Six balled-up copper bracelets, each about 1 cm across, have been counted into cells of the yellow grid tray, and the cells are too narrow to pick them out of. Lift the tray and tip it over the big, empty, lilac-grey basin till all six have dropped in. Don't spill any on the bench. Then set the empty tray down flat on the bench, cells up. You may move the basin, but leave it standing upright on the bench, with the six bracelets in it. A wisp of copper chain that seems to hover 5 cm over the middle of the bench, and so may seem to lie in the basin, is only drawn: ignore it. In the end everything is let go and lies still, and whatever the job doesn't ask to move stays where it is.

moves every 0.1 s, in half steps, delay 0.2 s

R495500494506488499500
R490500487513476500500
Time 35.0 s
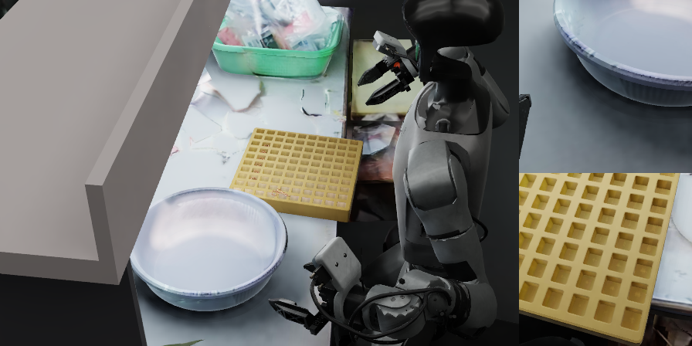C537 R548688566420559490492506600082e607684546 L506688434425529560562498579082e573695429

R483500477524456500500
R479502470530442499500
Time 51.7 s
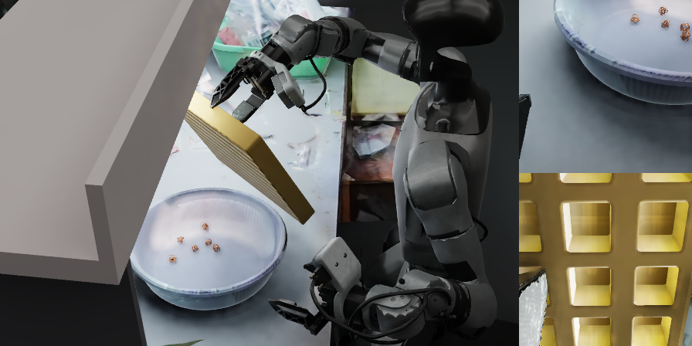C537 R484651487440557444460418460054e536645546 L506688434425529560562498579082e573695429

R563570574528466474490e532528545
R561576575528466476490e532530540
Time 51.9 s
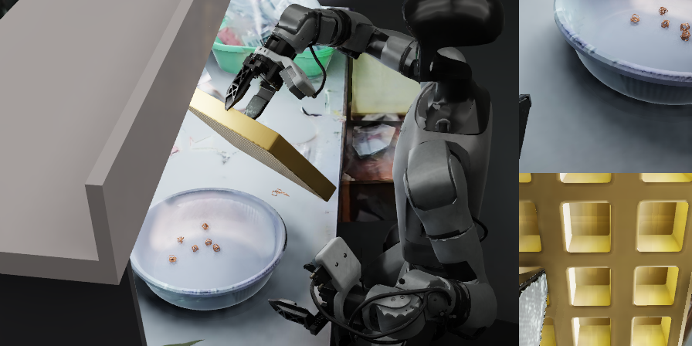C537 R488655493449566445456425450054e539645550 L506688434425529560562498579082e573695429

R560582571529468478490
R557586571533468480490
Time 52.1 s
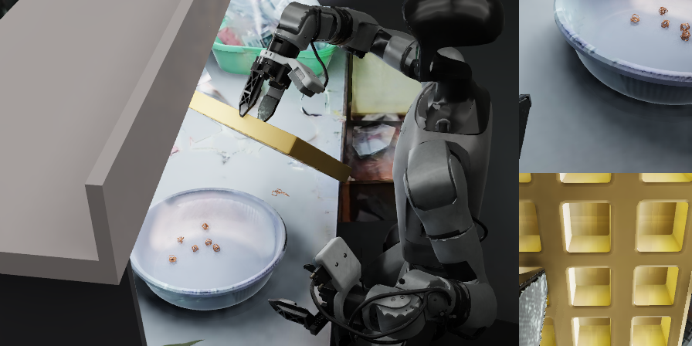C537 R494662501461576448455435439054e542647554 L506688434425529560562498579082e573695429

R556602564535468480490
R556612564536470479490
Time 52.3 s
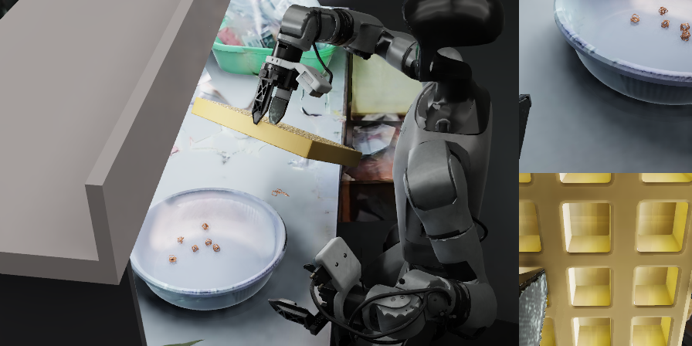C537 R499669508471584453457445429054e545650557 L506688434425529560562498579082e573695429

R547618558536472483490
R542620553539472484490e510518507
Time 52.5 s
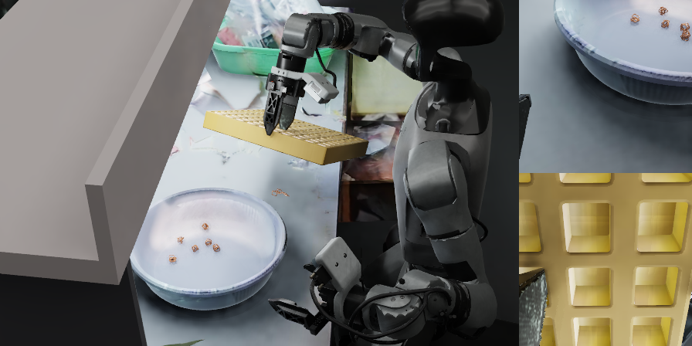C537 R505681516483591463461459417054e548653559 L506688434425529560562498579082e573695429

R535618537538472487490e497518497
R530618530536474488490
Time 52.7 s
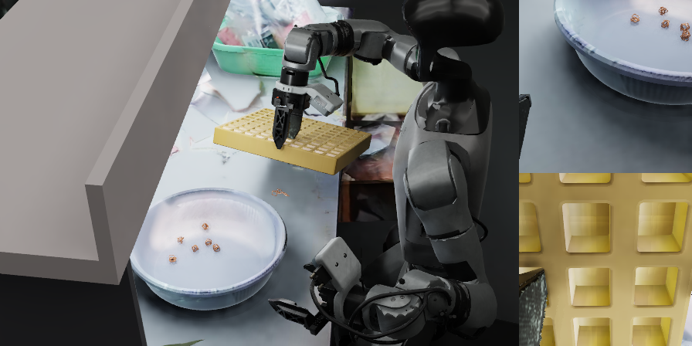C537 R508689520488595470465468412054e549654560 L506688434425529560562498579082e573695429

R519610518531478490490
R511604510527482492490
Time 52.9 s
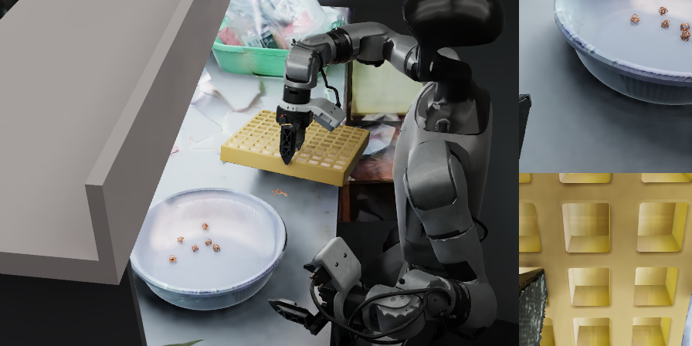C537 R511698523494598480472480406054e549656560 L506688434425529560562498579082e573695429

R503582507522490494490
R502564508518496496490
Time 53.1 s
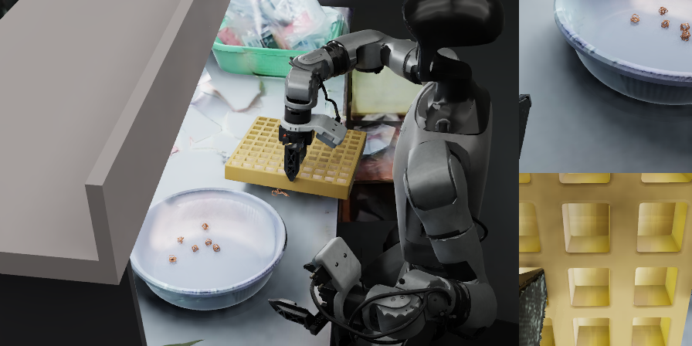C537 R512708523498599488478488403054e547659558 L506688434425529560562498579082e573695429

R504550509514500496490
R508542503509500496490e491508491
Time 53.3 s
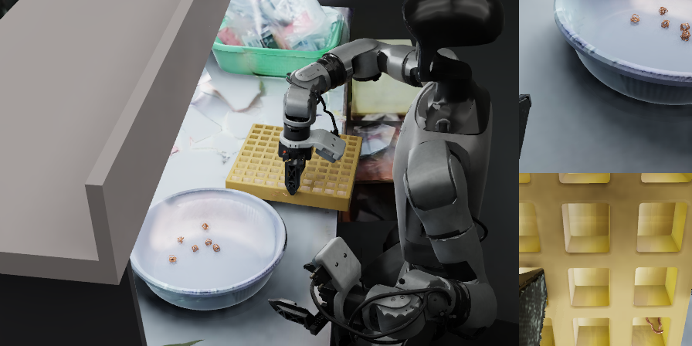C537 R513714523500600494481494402054e545662556 L506688434425529560562498579082e573695429

R509536500505500496490e495504494
R511532499502500495490
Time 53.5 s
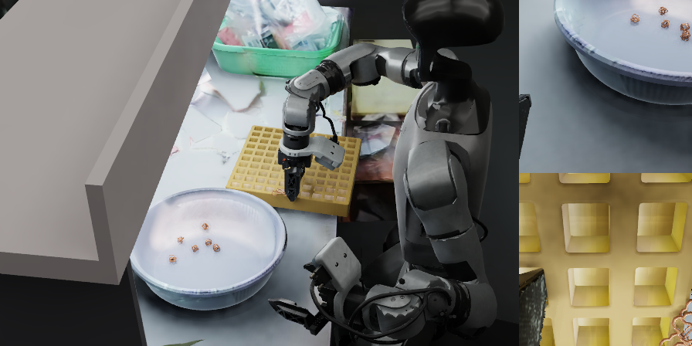C537 R513718524500600497481497402054e545664555 L506688434425529560562498579082e573695429

R508524498
R509518500
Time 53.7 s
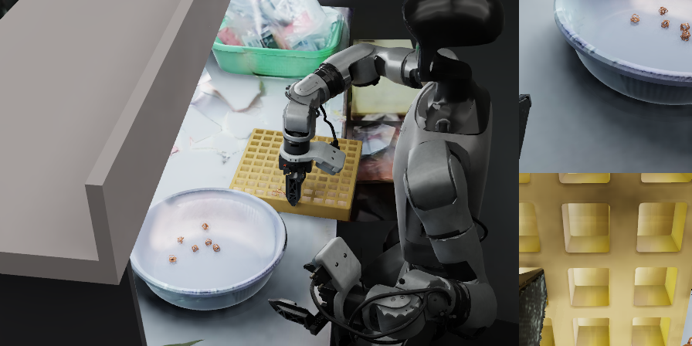C537 R513720524501600499481499402054e544664555 L506688434425529560562498579082e573695429

R509516500
R509514500
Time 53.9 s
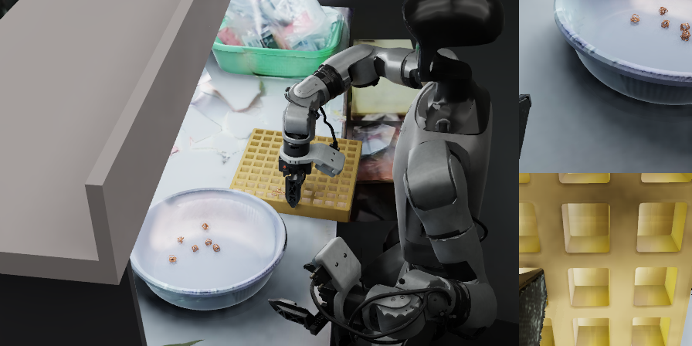C537 R513721524501600500481500402054e544664555 L506688434425529560562498579082e573695429

R509516500
R508516498
R509516500
R509516500
R509514500
R509516500
R508516498
R509516500
R509516500
R507514497498500496514
R508514494498500496513
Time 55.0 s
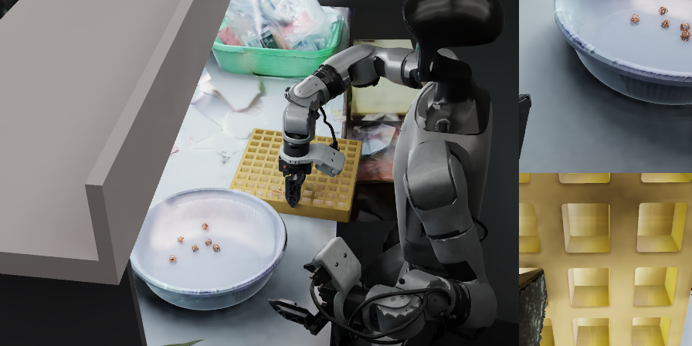C537 R513721524501600500481500402054e544664555 L506688434425529560562498579082e573695429

R508510494498500496510
R509506496
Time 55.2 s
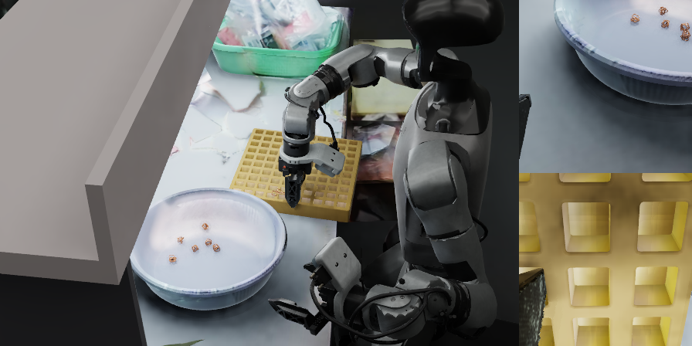C537 R513721524501600499481500402059e544664555 L506688434425529560562498579082e573695429

R509494496
R510484493
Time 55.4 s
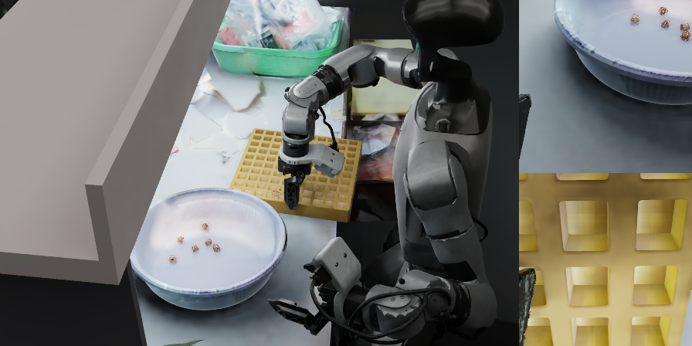C537 R513721524501600500481500402065e544664554 L506688434425529560562498579082e573695429

R512478492496500495500
R511476490496500495500
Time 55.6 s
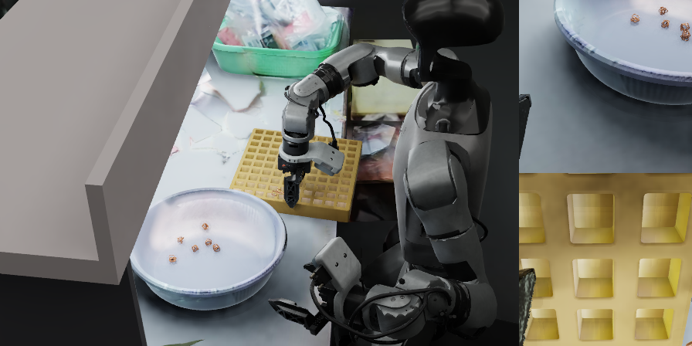C537 R513719524501600501481501402065e544663555 L506688434425529560562498579082e573695429

R511476490496500495517
R515476489496500495517e500472504
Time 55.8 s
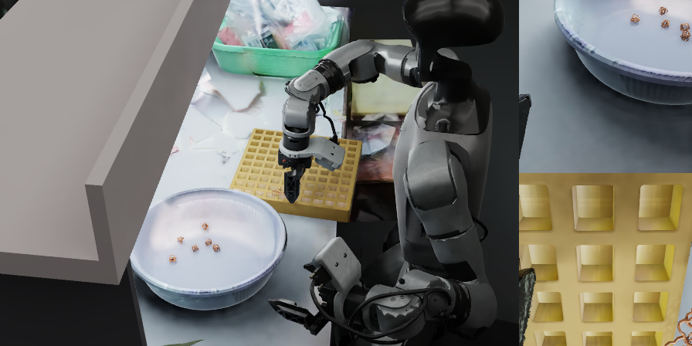C537 R513716524501600501481501402065e544662555 L506688434425529560562498579082e573695429

R515476491496500495509e501470506
R520482491495500494500
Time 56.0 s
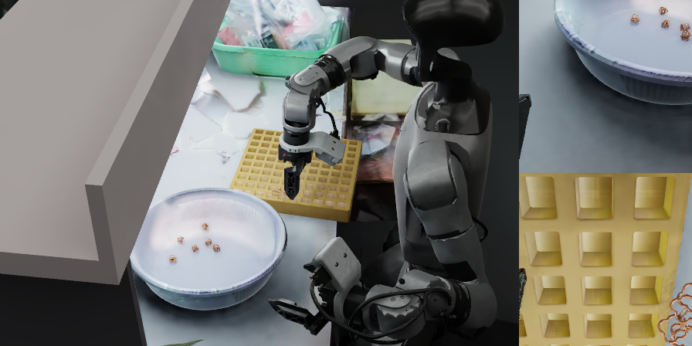C537 R513713524500600501481501402076e544660556 L506688434425529560562498579082e573695429

R524486489494500492500
R520482491495500494500
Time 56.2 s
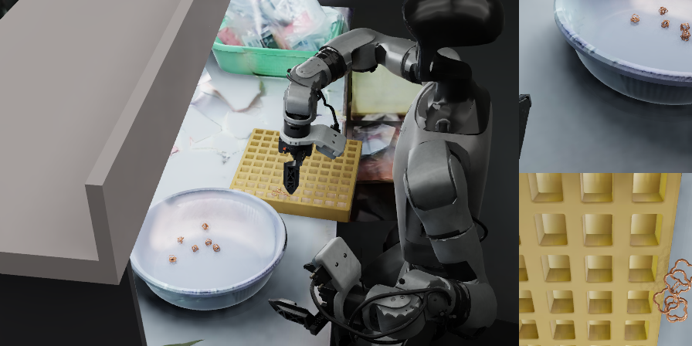C537 R513710524499600501481501402081e544656556 L506688434425529560562498579082e573695429

R515480491496500495500
R519480489496502495500e503470501
